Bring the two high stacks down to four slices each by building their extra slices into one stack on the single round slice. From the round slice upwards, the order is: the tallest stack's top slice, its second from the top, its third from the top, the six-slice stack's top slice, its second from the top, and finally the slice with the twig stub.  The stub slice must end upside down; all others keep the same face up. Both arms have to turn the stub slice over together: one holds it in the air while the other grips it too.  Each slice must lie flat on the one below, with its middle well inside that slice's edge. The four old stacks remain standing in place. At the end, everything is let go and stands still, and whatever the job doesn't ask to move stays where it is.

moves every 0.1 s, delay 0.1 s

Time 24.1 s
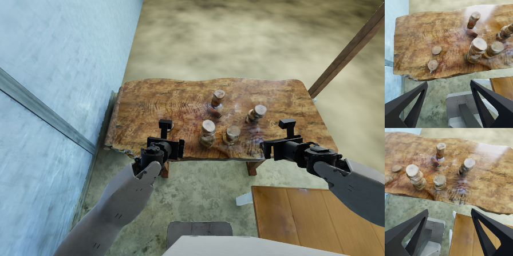C558 R582643319490576564599498517089e662601206 L480647321509576565599500486089e414639204 E500558

R499498500e503490504 L502493502
Re503491504 L501496501
L500498500
R501498501 L501498499
L501498499
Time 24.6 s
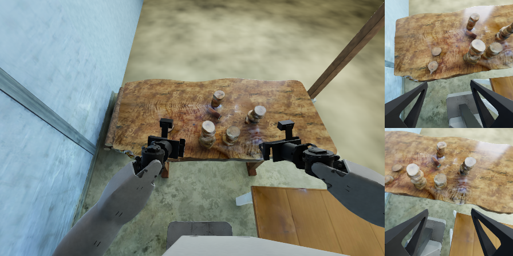C558 R577644320489577563598499517089e658600209 L476646323509576565599500486089e409638206 E500558

Re500498501 L501497499e500499500
Re501502501 L500498500e499502500
Le499504500
hold
L509502509500501500500
L519504519500502500500
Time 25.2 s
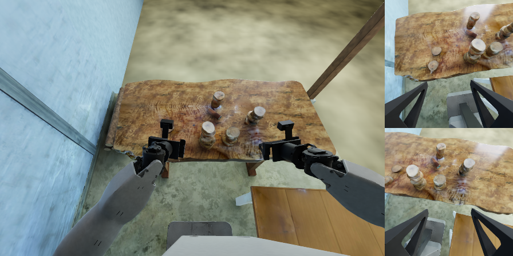C559 R578645318490576564598499517089e660600206 L478648320509577564599500486089e411639204 E500558

L525503527500503500500
L525499531501503500500
L525500531501503500500
L516499520
L517500520501502499500e499494529
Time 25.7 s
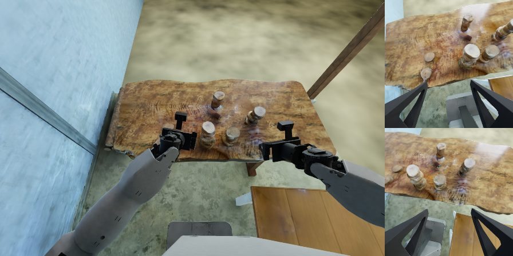C559 R578646318490576564598499517089e660600206 L489651332512577563598501481089e417641218 E500558

L522504522500503499500e499493534
L524504530500503500500
L512496524
L516497521501502500500e501492530
L523503522500503499500e501489534
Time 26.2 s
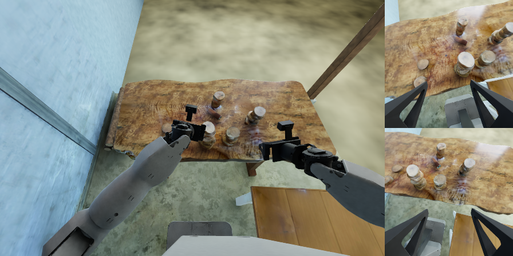C559 R578646318490576564598499517089e660600206 L498653341514577563597501477089e420640230 E500558

L525505530500503500500
L512496525
L516497522502501500500e503490527
L523505521500503499500e504487531
L525508528500504500500
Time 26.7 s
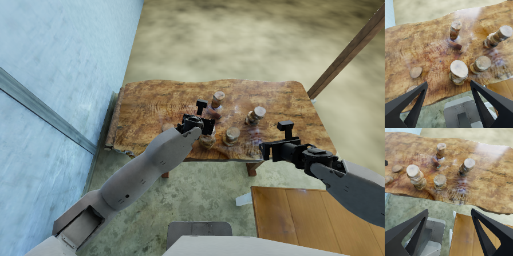C559 R578646318490576564598499517089e660600206 L508655350517576562596501473089e422637243 E500558

L511498525
L514500520502501499500
L519508515e504489523
L517513514499501500500e504487524
L512503514500502500500
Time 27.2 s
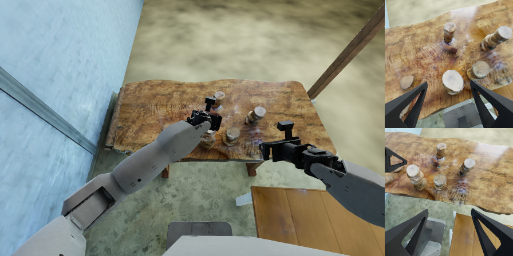C559 R578646318490576564598499517089e660600206 L518661359520577561595500468089e426634255 E500558

L503500514
L503505506
L503510500e495493506
L503510497e493492507
L500505500
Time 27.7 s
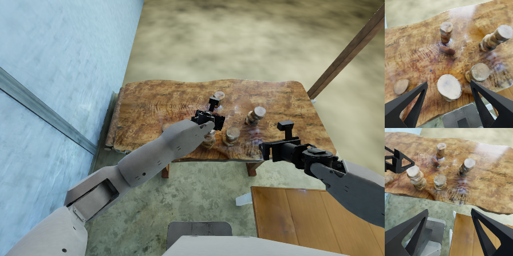C559 R578646318490576564598499517089e660600206 L524666360522577560594500465089e427631260 E500558

L494501505
L495503503
L498503500
L498502500e494493505
L498504500e493493505
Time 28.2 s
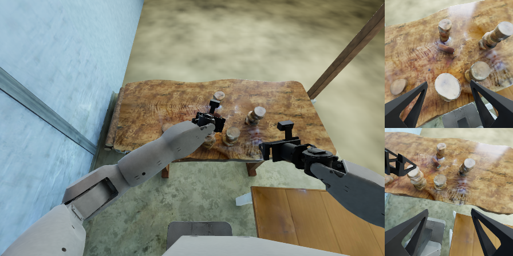C559 R578646318490576564598499517089e660600206 L523667360522577560594500465089e426630261 E500558

L497502501
L497499503
L498497503
L498498502
L498498502
L498498502
L498498502
